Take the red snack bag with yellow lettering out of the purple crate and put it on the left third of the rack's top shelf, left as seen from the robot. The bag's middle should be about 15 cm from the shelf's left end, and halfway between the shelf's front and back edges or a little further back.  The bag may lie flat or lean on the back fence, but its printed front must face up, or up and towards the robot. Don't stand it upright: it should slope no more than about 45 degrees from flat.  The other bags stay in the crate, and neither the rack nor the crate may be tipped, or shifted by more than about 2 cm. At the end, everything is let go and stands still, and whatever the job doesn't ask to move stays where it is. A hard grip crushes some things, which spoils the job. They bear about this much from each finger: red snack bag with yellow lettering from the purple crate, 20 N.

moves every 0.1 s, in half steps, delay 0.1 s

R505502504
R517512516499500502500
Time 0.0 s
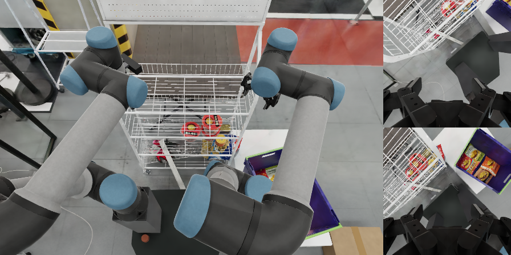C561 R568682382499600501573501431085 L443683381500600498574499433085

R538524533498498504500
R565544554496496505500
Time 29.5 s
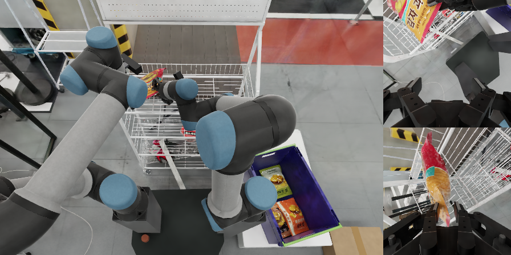C561 R466714418449569551548572450027 L443683381500600498574499433085

R514542484517502516500
R516546485517502516500
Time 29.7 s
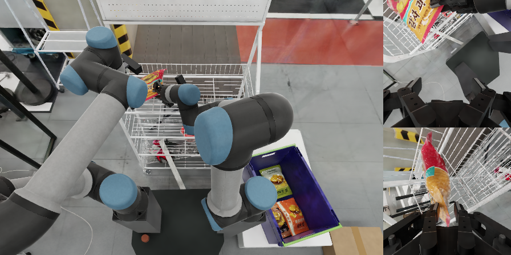C561 R467716417447566553545575452027 L443683381500600498574499433085

R516546485516502518500
R513538486513500515500
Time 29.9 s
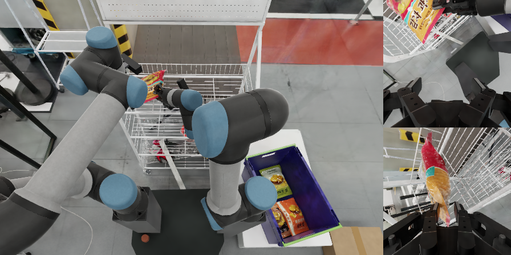C561 R468718417445562556542578455027 L443683381500600498574499433085

R509538491513500515500
R504538495514500513500
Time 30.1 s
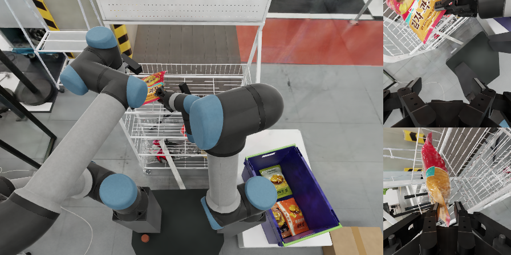C561 R468721416443558558539581457027 L443683381500600498574499433085

R500538500514500513500
R499538502514500513500
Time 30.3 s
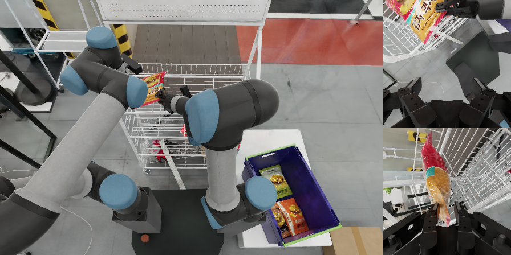C561 R468723416441555559537584460027 L443683381500600498574499433085

R498536504512500512500
R499528502508500510500
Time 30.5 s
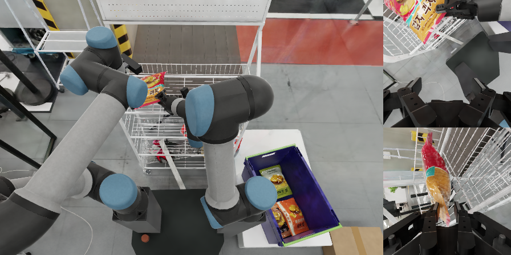C561 R468725416439551561535586462027 L443683381500600498574499433085

R497526503507502508500
R496522505506502507500
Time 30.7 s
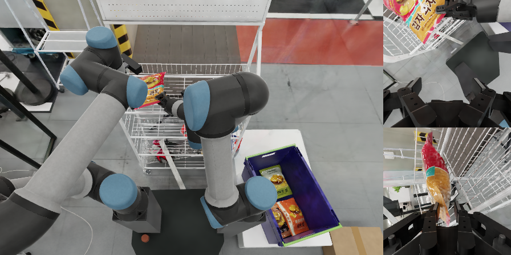C561 R468727416438548562533587464027 L443683381500600498574499433085

R494520508506502507500
R493518510506500507500
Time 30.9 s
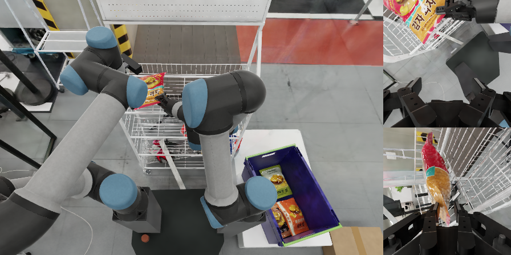C561 R468728416438547563531588465027 L443683381500600498574499433085

R493516510506500505500
R495512506505500504500
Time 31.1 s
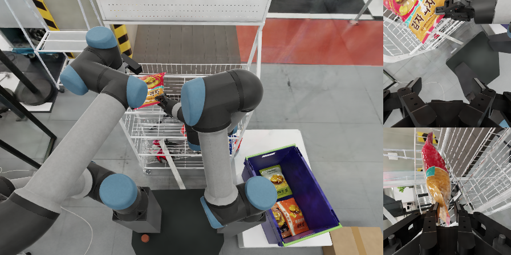C561 R467729417437545563530589466027 L443683381500600498574499433085

R495510506
R495510506
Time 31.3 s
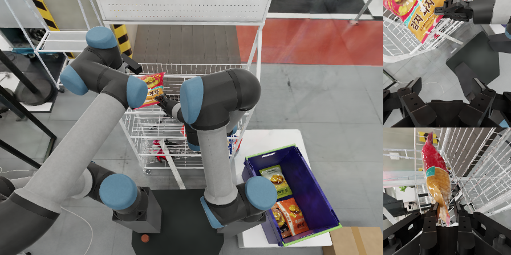C561 R467730417437544564529590467027 L443683381500600498574499433085

R493510506503500503500
R493508506
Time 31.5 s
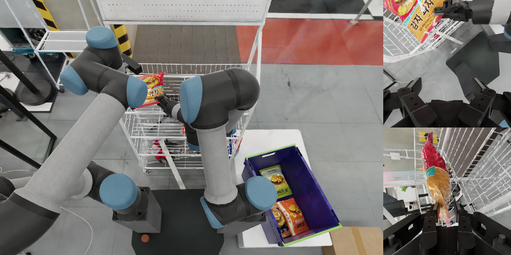C561 R466730418436543564529590468027 L443683381500600498574499433085

R493508506
R495508506
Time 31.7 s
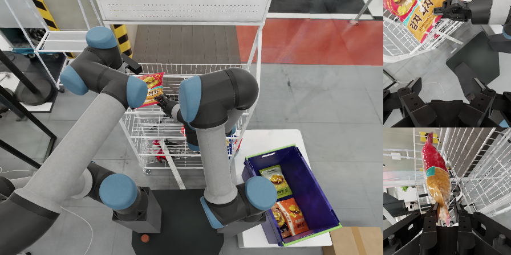C561 R466731418436542564528591468027 L443683381500600498574499433085

R496506505
R496506505502500501500
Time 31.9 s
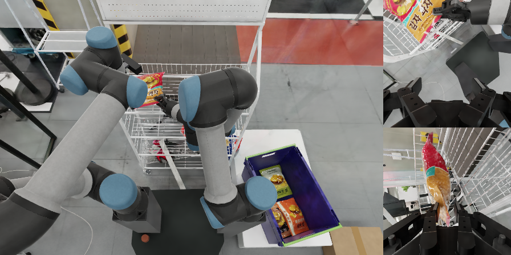C561 R466731419436542565528591469027 L443683381500600498574499433085

R496506505
R496504505
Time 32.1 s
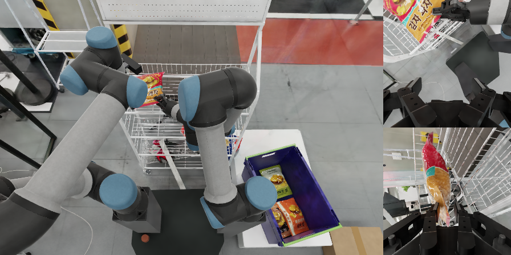C561 R465731419436541565528591469027 L443683381500600498574499433085

R496504505502500501500
R496506505
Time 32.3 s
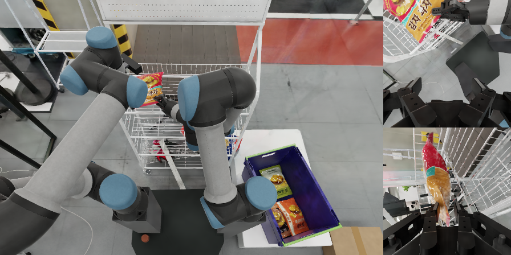C561 R465732419436541565527591469027 L443683381500600498574499433085

R496506505501500503500
R496506505
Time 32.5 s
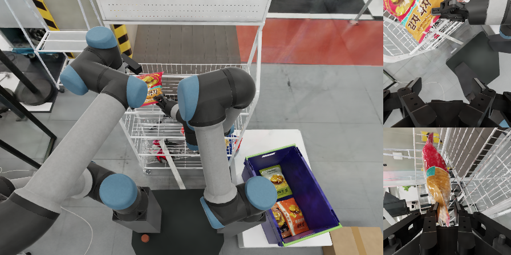C561 R465732419436541565527591470027 L443683381500600498574499433085

R496506505
R497506503502500501500
